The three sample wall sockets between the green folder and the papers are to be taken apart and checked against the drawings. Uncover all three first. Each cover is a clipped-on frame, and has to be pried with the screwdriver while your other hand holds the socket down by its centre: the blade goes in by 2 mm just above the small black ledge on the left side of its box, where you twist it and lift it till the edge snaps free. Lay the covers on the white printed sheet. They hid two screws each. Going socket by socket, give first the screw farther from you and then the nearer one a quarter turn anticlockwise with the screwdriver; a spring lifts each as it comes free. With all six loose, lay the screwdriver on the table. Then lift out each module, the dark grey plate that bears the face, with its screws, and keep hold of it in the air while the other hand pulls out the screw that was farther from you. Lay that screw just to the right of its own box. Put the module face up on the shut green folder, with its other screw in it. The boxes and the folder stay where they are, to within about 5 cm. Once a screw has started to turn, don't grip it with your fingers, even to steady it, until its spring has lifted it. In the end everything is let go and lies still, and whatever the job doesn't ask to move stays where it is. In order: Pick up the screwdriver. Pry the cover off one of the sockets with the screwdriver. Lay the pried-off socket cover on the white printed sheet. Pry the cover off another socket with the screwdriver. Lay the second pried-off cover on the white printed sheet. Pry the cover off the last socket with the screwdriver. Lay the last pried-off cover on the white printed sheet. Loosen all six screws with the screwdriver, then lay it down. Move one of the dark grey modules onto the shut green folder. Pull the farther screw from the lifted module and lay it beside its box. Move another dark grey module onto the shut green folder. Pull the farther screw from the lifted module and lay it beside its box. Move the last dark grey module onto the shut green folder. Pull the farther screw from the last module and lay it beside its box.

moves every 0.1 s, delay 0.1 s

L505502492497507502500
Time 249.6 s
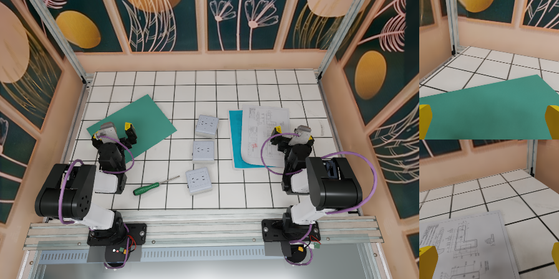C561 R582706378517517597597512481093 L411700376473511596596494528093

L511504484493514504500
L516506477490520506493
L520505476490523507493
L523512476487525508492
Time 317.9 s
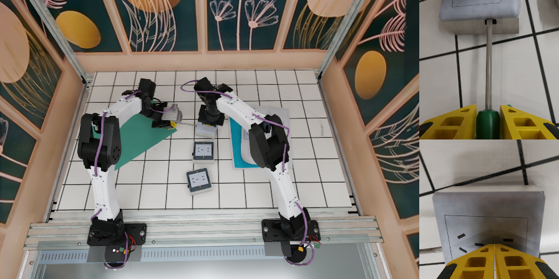C561 R501720392487598517596517478000 L466720395560579511487524404018

R509552488491500494500 L503501496
R508552488491500494500 L503501496
R509552488491500494500 L503501496
R509552488491500494500 L503501496
R509552488491500494500 L503501496
R509552488491500494500 L503501496
R509552488491500494500 L503501496
R509552488491500494500 L502501497
R508552488491500494500 L502501497
R508552488491500494500 L502500497
R509552488491500494500 L502500497
R508552488491500494500 L502500498
R508552488491500494500 L502501498
R509552488491500494500 L502500498
R509552488491500494500 L502500498
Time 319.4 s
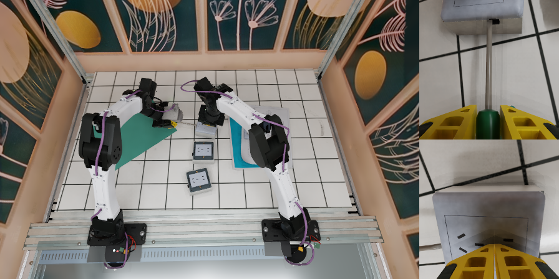C561 R501720392487598517596517478000 L466720395560579511487523404018

R509552488491500494500 L502500498
R509552488491500494500 L502500498
R509552488491500494500 L502500498
R509552488491500494500 L502500498
R509552488491500494500 L502500498
R508552488491500494500 L502500498
R509552488491500494500 L502500498
R509552488491500494500 L502500498
R508552488491500494500 L502500498
R508552488491500494500 L497499499
R509552488491500494500 L492499500
R509552488491500494500 L488493499500499499490
R509552488491500494500 L485488498499497499490
R509552488491500494500 L487488496500496499490
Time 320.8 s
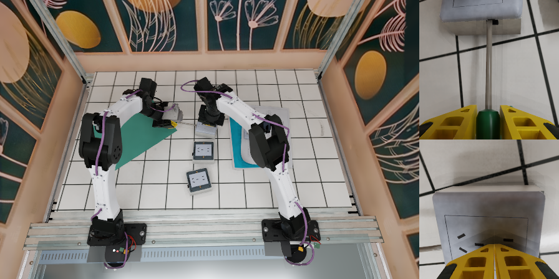C561 R501720392487598517596517478000 L467720395560579510486522403018

R509552488491500494500 L489488496500494499490
R509552488491500494500 L490488497501494499490
R509552488491500494500 L490488498502495499490
R509552488491500494500 L490487500503496500490
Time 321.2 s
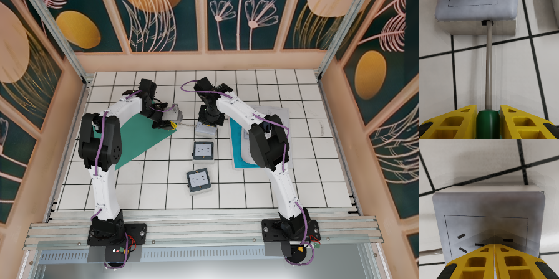C561 R501720392487598517596517478000 L466721394561579509489519403018

R508552488491500494500 L490487501504497500490
R509552488491500494500 L490487501504497500490
R509552488491500494500 L490488501504497500490
R509552488491500494500 L490487502503498500490
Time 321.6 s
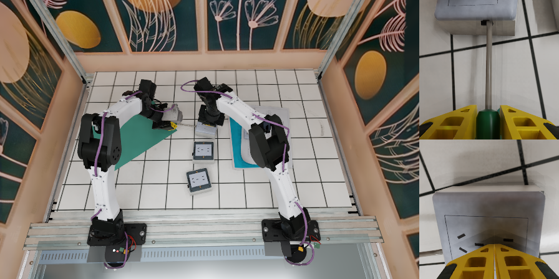C561 R501720392487598517596517478000 L466721393561579509490519402018

R509552488491500494500 L491488502503498500490
R509552488491500494500 L493490502
R509552488491500494500 L495491504
R509552488491500494500 L496492505
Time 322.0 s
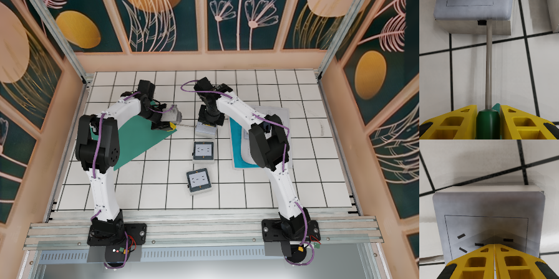C561 R501720392487598517596517478000 L465719392560579511491520402018

R509552488491500494500 L498500504
R509552488491500494500 L498507503
R509552488491500494500 L498508503
R509552488491500494500 L498507503
R509552488491500494500 L499507503
R509552488491500494500 L499507502
R509552488491500494500 L499507502
R509552488491500494500 L499507502
R509552488491500494500 L499507501
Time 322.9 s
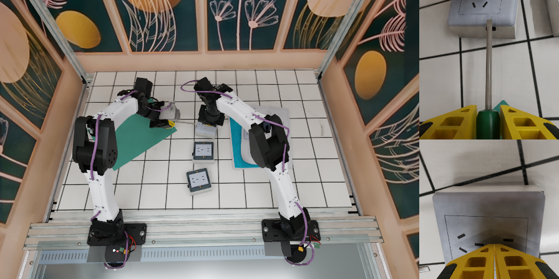C561 R501720392487598517596517478000 L465716393561578513491522403018

R509552488491500494500 L499505501
R509552488491500494500 L499502502
R509552488491500494500
R508552488491500494500
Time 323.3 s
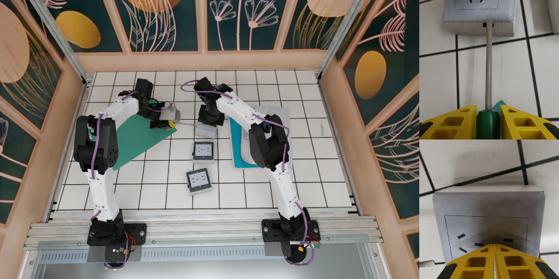C561 R501720392487598517596517478000 L465717392561578512491521403018

R509552488491500494500
R509552488491500494500
R509552488491500494500
R509552488491500494500
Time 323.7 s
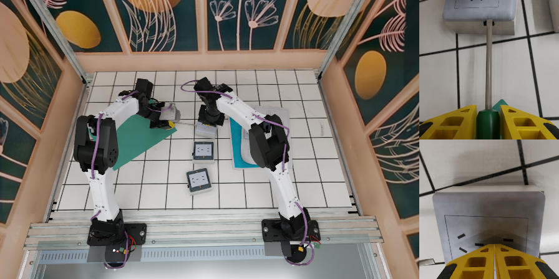C561 R501720392487598517596517478000 L464717393561579512491521403018

R509552488491500494500
R509552488491500494500
R509552488491500494500 L498500502
R509552488491500494500 L496499504500499500490
R509552488491500494500 L495500503
R509552488491500494500 L498502501
R509552488491500494500 L502505499
